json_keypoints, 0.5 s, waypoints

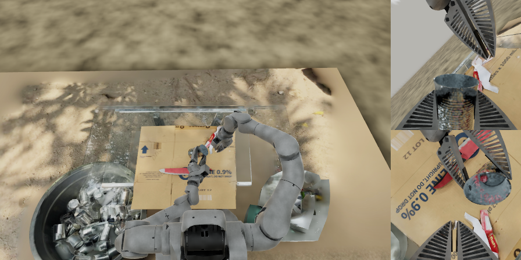R 556 -122 121, 0 16 -99, 76 64 11, 8. L 547 -14 111, 95 -19 -24, -31 -67 -67, 70. Camera -100 27 1377, 54 -1 -84, -2 -100 0
{"right": {"points": [555.9, -141.7, 239.2, 545.7, -131.0, 119.3, 566.7, -113.3, 122.3]}, "left": {"points": [432.8, 9.2, 140.2, 533.0, -44.1, 80.5, 560.8, 16.7, 141.3]}}

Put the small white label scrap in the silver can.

{"right": {"points": [542.8, -85.7, 292.5, 537.0, -60.4, 174.7, 556.7, -45.4, 179.7]}, "left": {"points": [432.9, 9.3, 140.1, 534.3, -40.9, 83.1, 559.5, 14.0, 138.2]}}
